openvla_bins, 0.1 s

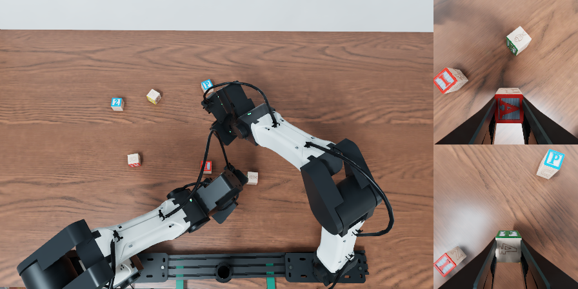R 13 -53 900, -33 0 94, 69 -68 24, 30. L 21 140 841, 33 1 94, 72 65 -26, 30. Camera 892, 0 -34 -94

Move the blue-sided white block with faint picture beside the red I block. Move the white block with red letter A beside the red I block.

128 128 129 128 128 128 0 128 129 129 128 128 128 2
